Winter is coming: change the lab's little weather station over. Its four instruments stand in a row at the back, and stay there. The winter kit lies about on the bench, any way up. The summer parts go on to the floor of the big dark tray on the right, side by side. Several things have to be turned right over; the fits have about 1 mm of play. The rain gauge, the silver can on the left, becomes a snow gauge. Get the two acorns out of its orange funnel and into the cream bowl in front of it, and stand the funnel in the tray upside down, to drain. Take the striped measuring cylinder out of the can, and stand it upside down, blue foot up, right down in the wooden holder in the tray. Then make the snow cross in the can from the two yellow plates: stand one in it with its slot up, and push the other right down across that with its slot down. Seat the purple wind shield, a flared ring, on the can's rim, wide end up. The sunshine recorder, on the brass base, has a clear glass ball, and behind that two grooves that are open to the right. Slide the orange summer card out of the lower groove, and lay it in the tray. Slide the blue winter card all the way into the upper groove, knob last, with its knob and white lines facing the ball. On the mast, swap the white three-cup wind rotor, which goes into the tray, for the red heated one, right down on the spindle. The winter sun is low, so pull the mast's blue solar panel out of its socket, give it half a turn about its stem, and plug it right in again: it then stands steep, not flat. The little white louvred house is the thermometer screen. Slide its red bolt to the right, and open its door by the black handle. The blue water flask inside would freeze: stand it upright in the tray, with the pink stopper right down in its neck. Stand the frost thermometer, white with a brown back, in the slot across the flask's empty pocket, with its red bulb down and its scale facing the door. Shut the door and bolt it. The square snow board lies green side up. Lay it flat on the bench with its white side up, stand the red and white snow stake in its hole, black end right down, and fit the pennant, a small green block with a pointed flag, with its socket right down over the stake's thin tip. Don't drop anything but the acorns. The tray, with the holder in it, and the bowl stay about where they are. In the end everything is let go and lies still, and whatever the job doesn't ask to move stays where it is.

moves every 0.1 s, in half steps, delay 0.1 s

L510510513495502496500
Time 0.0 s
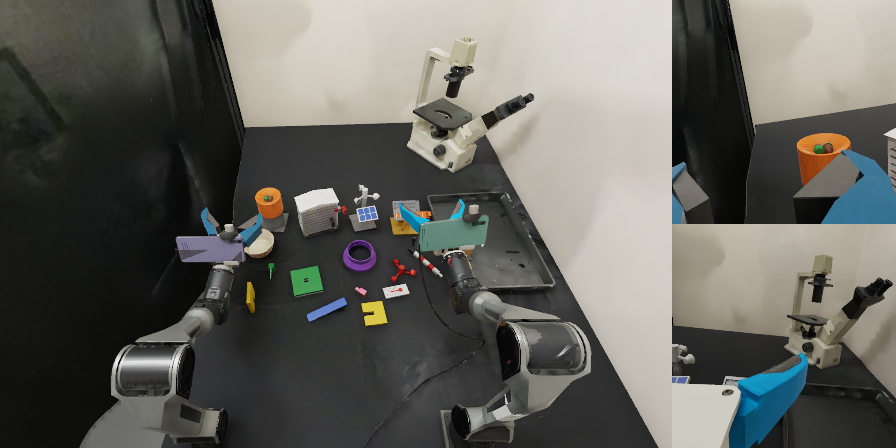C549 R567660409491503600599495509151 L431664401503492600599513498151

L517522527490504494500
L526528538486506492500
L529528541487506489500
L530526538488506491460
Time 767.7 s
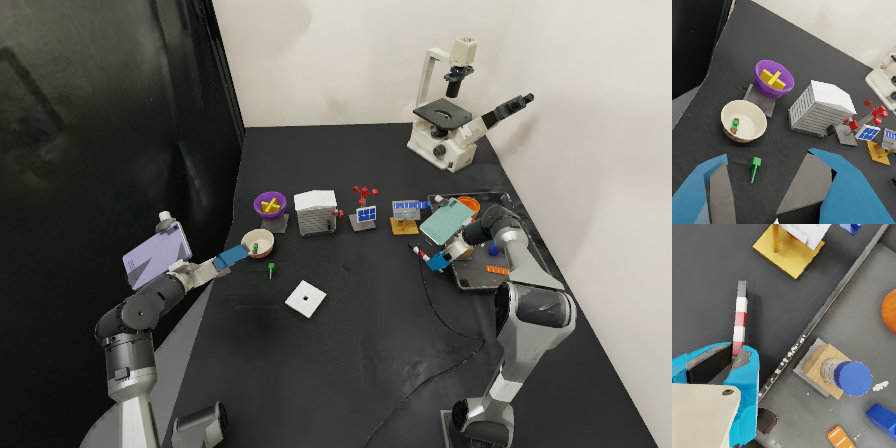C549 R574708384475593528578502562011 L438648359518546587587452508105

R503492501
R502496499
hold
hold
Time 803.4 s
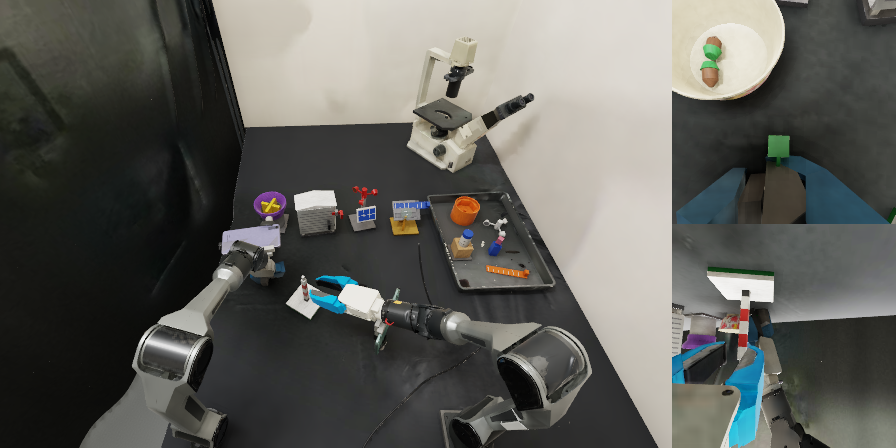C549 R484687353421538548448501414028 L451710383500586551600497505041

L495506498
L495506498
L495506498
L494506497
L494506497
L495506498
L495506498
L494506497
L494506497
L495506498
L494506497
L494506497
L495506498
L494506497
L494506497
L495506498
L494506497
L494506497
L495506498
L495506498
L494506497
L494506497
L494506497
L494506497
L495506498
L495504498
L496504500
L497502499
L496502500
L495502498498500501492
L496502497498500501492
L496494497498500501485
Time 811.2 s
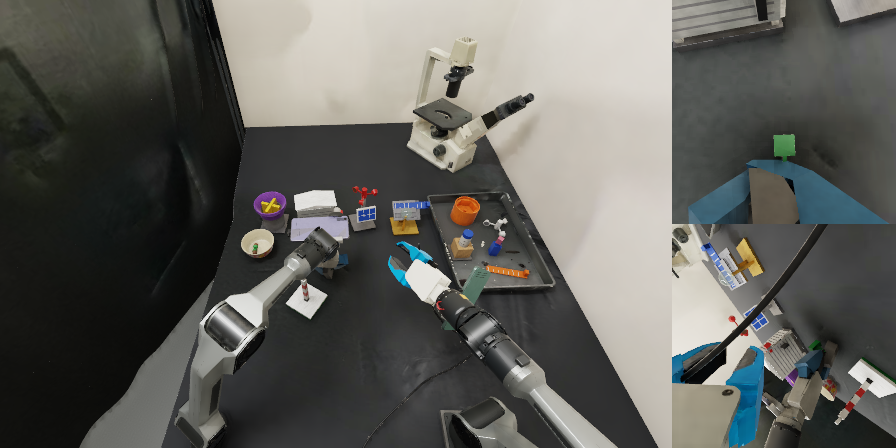C549 R541667368476543587451572451028 L498706388507586551600496493014

R584484490490508469500 L503530501
R566486491491506475500 L503526501
R564484487490502474500 L501522502
R570484486489502472500 L501520502
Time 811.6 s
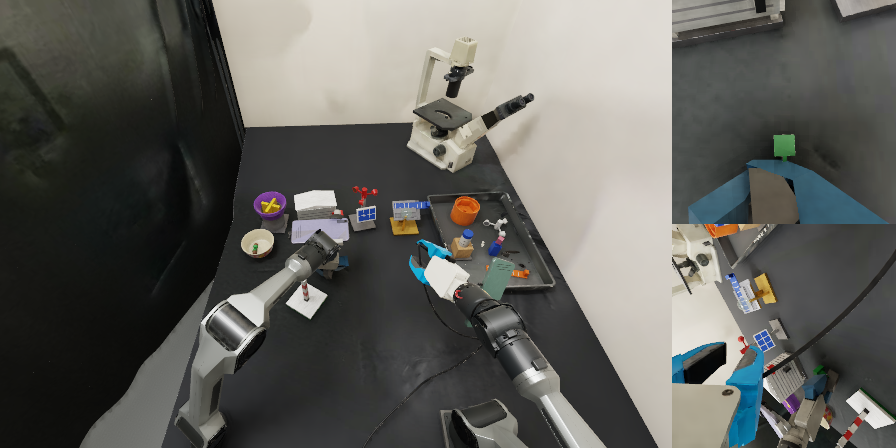C549 R554664367488550586461577449028 L498708388507586551600496493014

R574478484487498468500 L500518500
R568476483485496469500 L500518500
R563474486486492471500 L500518500
R556478490485490474500 L500516500
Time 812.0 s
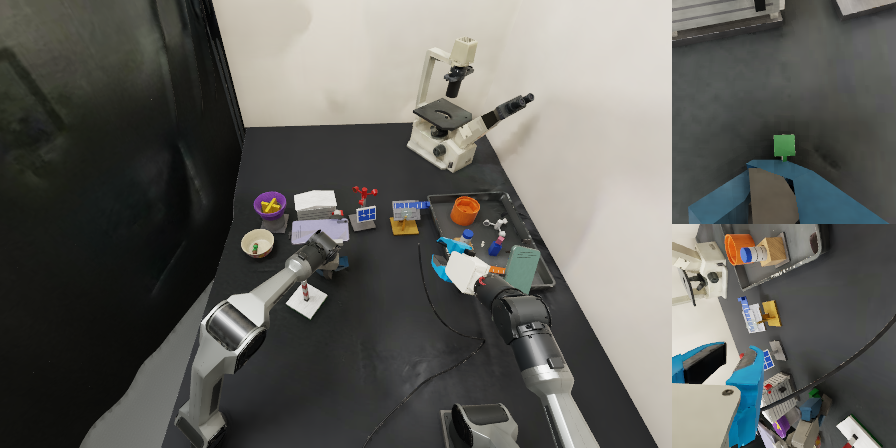C549 R567659364497556583475580445028 L498708388507586551600496493014

R536490494488490482500 L503516501
R526492497490490485500 L501516502
R525494500491492489500 L501516502
R526492502491494489500 L500516500
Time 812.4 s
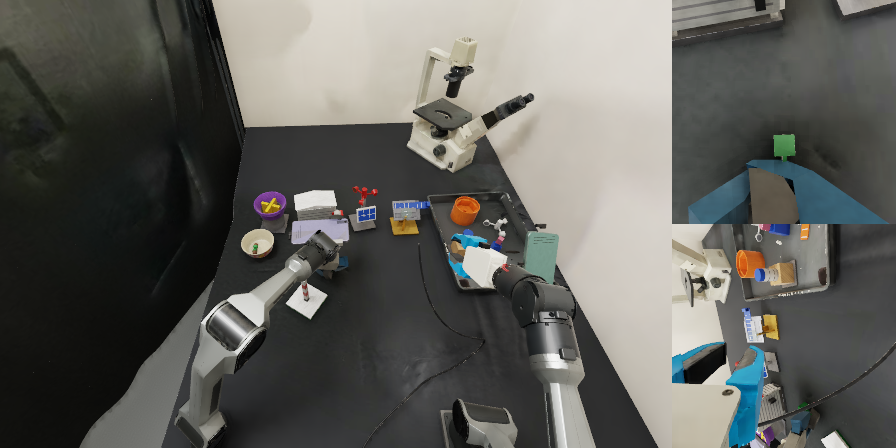C549 R574655363500561580488579440028 L498708388507586551600496493014

R517496502493494492500 L501516502
R515498503495496496500 L501516502
R514498504495496496500 L501516502
R512498505496496497500 L503516501
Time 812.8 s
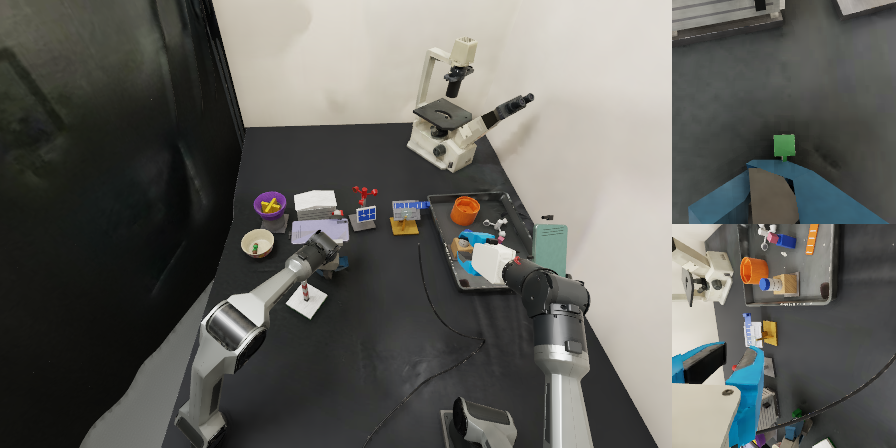C549 R578653362501562578495578438028 L498708388507586551600496493014

R510498506496496497500 L503516501
R510498506496496497500 L500514500
R512498505496496497500 L500510500
R509498504 L500510500
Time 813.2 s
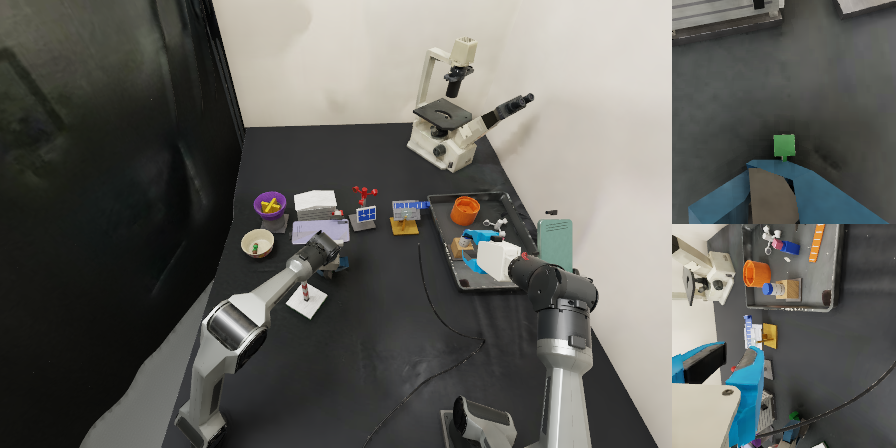C549 R580652363502563578498578438028 L498709388507586551600496493014

R505502504 L500510500
R500504504 L500510500
R498506505 L500510500
R498506505 L500510500
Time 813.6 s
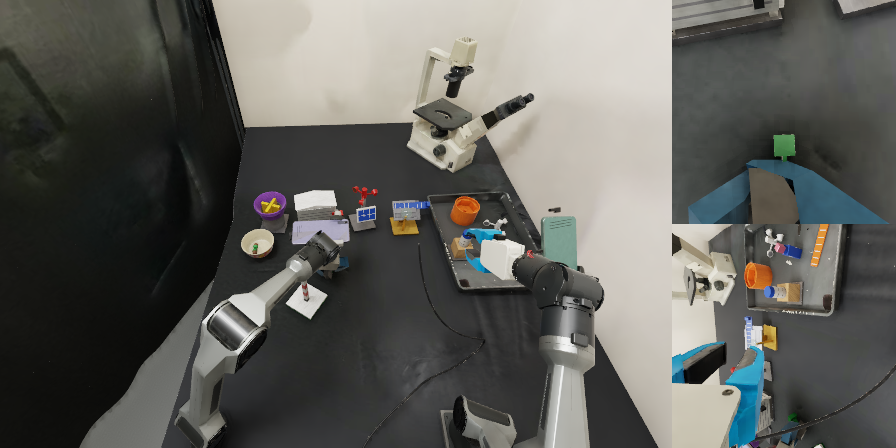C549 R581651363502563578500578437028 L498709388507586551600496493014

R498506505 L500508500
R497506504 L499508498
R497506504 L499508498
R498506505 L499508498
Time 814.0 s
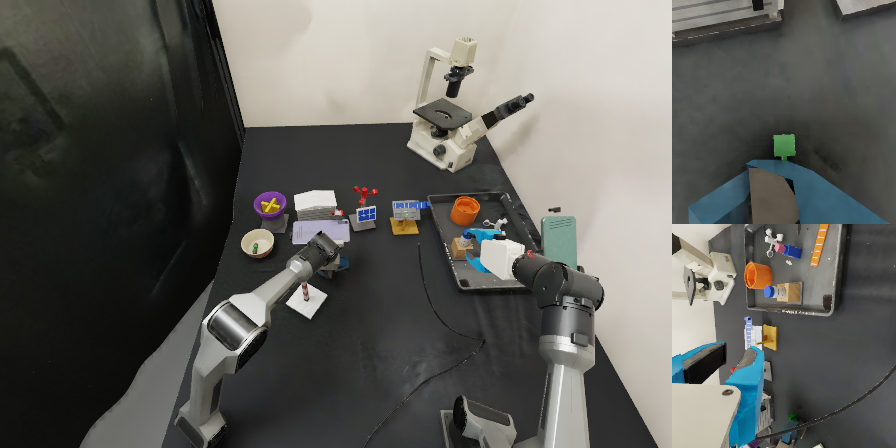C549 R581651363502563578500578437028 L499709389507585552600497493014

R498506505 L498508497
R497506504 L498508497
R497506504 L498508497
R498506505 L498508497
R498506505 L500508496
R498506505 L498508497498500501527
R497506504 L498508497498500501527
R497506504 L497498490498500501519
R497504504 L499482487
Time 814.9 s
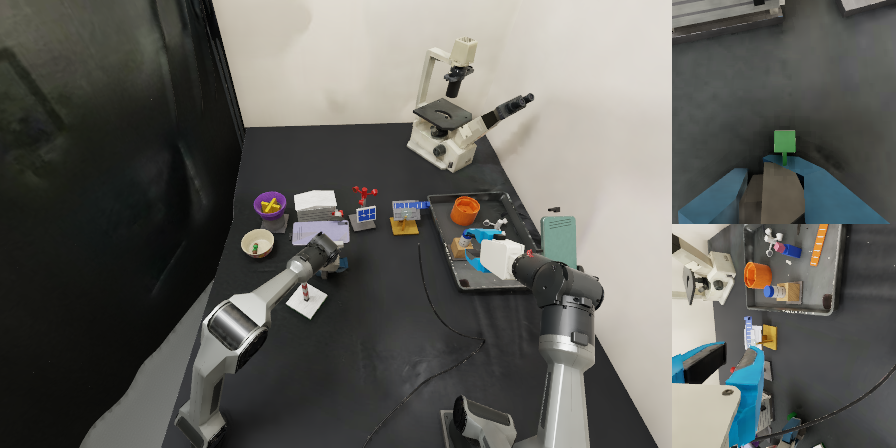C549 R581651363501563578500578437028 L498710388506586551600497493038

R499504503 L500466479
R499504503 L496450472
R499504503 L497442470
R499504503 L496442472
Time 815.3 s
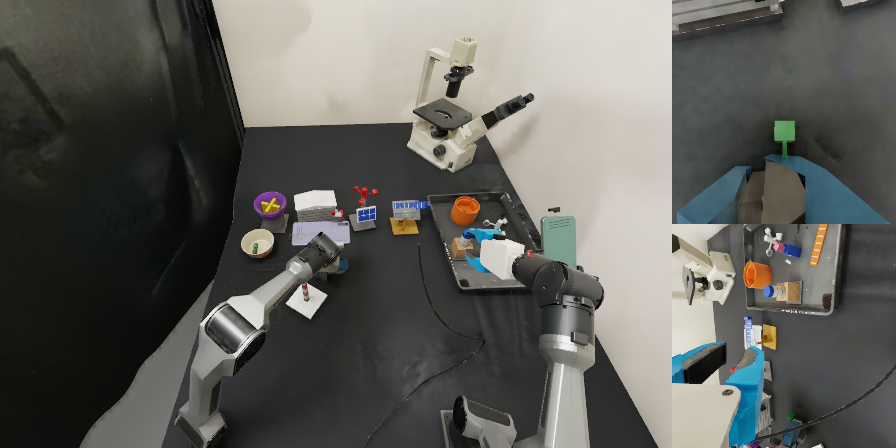C549 R581651363501563578500578437028 L498707386505586550600498493040

R499504503 L498456480
R499504503 L501470490
R499504503 L503478494
R499504503 L504480495
